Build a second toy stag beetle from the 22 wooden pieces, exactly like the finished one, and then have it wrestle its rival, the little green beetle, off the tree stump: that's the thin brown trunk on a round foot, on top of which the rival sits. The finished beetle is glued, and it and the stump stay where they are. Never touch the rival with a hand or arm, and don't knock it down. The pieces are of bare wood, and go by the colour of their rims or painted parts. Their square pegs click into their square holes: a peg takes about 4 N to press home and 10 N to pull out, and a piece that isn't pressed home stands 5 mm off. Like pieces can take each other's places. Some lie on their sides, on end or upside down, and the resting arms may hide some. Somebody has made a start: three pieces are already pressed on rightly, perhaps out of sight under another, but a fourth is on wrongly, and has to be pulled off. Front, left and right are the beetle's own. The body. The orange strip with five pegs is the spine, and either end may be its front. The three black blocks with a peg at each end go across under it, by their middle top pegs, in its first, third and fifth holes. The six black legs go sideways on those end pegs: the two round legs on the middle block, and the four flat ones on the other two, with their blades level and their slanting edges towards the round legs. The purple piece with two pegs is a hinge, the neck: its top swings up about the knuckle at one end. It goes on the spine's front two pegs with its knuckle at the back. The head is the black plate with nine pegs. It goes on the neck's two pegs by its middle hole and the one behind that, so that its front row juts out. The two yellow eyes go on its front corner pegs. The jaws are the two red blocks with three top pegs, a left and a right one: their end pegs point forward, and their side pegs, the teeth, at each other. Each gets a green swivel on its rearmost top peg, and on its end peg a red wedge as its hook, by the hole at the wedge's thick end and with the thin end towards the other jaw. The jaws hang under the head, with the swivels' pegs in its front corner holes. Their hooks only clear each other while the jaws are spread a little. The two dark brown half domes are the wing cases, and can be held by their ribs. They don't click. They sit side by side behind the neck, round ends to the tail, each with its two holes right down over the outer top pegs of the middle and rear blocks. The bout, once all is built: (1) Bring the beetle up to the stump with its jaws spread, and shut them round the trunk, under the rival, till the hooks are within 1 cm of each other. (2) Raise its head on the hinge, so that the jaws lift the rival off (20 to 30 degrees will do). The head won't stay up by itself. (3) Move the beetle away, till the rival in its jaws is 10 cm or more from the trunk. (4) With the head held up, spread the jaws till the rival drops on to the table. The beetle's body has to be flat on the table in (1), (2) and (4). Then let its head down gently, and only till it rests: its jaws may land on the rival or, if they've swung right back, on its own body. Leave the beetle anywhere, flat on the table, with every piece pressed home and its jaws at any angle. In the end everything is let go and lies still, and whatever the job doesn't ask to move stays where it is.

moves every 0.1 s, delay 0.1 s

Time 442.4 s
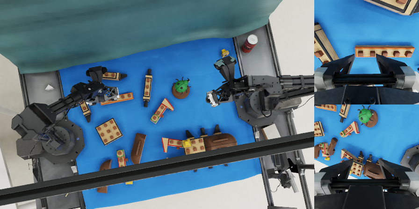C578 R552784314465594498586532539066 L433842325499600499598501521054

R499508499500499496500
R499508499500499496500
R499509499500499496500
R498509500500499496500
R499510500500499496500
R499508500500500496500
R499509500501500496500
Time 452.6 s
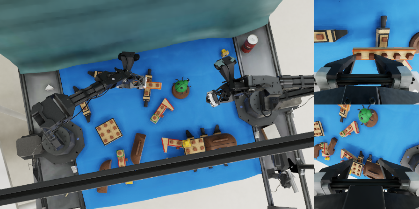C578 R552784314466594498586532540066 L468833342514598513599487491045

R499508500500500496500 L504499496
R498509500500500496500 L503499496
R498509500500500496500 L504498495
R499508500500500496500 L504499495
R498508500500500496500 L505497496
R499509500500500496500 L504497495
R498508500500500496500 L504498495
R499508500500500496500 L503499495
R499508500500500496500 L503498496
R498507500500500497500 L504498496
R499508500500499497500 L504498495
R499509500500500496500 L503498496
R499508500500499496500 L504498495
R499508500501500496500 L503498496
R499508500501500496500 L503499495
R498508500500500497500 L504498496
R499509499500500496500 L504498496
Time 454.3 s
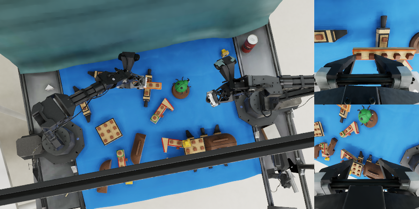C578 R552784314465594498586532540066 L468833342514598513599487491045

R499508499500500496500 L503499496
R499509499500499496500 L503498495
R499509499500499496500 L503497496
R499509499500500496500 L503498497
R499508500500500496500 L504497496
R499509499500500496500 L505498495
R498509500500500496500 L506499494500502499490
R498508500500499496500 L507500493
R499508500500500496500 L508501491
R498508500500499496500 L507502492
R498509499500499496500 L506501494
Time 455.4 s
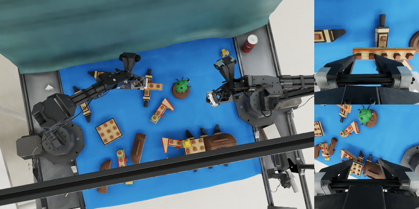C578 R552784314465594498586532539066 L469834341515598513599487490045

R499509499500499496500 L505502495
R499508500501499496500 L504503496
R499508500500500496500 L504503496
R499509500500500496500 L504503496
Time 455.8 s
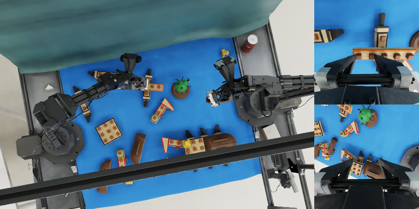C578 R552784314465594498586532540066 L470835341515598513599487489045

R498507500500500497500 L504503496
R498509500500499496500 L504502497
R498508499500500496500 L504502496
R499508500500500497500 L504503496
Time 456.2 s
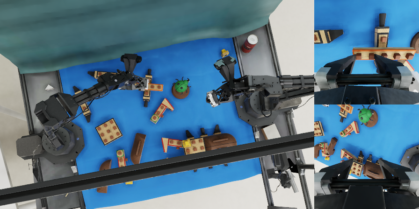C578 R552784314465594498586532540066 L470837341515598513599487489045

R499509500500500496500 L505502496
R499508500501500496500 L500500500
R499508500501500496500 L500500500
R499509499500500496500
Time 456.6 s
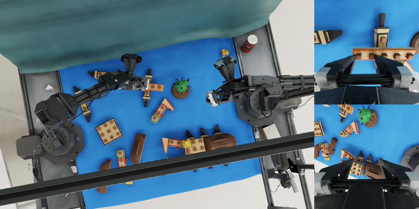C578 R552784314465594498586532539066 L470837341515598513598486489045

R499509499500499496500
R498508500500500497500 L501501498
R499509500500500496500 L501500498
R499508499500500496500 L502498498501500501490
R498509499500500496500 L502497497
R499509499500500496500 L502496498
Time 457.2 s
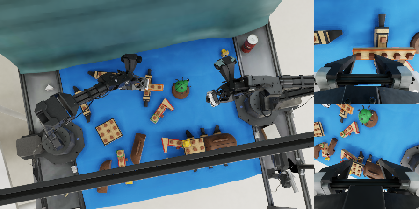C578 R552784314465594498586532539066 L470837341515598513598487489045

R499508499500499496500 L502495499
R498509500500500496500 L502496499500500501490
R499509499500500496500 L503497499
R499508499500500496500 L504496499
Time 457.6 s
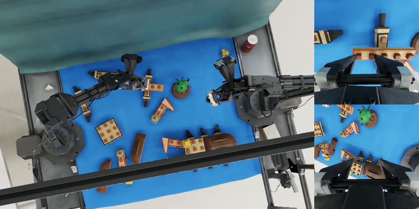C578 R552784314465594498586532539066 L470837341514598513599487489045

R499509499500499496500 L505497499
R499509499500499496500 L505497500
R499508500500500496500 L506496500
R499508500500500496500 L505496501
